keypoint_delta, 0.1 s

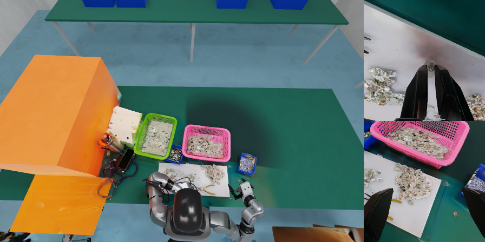R 316 950 87, -28 59 75, 93 0 35, 82. L 23 1148 66, 0 100 -2, -94 -1 -34, 8. Camera 1164, 0 89 46, 100 0 0

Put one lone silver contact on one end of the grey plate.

R500500500 L501501501504500503496500499
